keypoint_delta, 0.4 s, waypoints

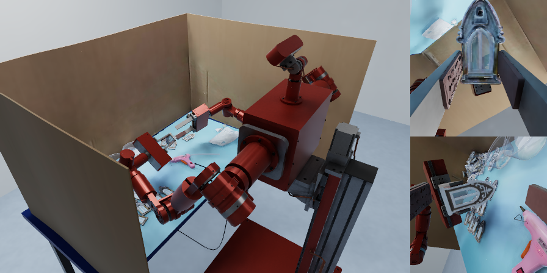R -130 771 1168, -80 25 -54, -6 87 49, 94. L -164 769 1101, 47 12 87, -68 -58 45, 34. Camera 924, 0 56 83, 100 0 0

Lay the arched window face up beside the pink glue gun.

R496506491519462494483463482 L522507501482473502481447521
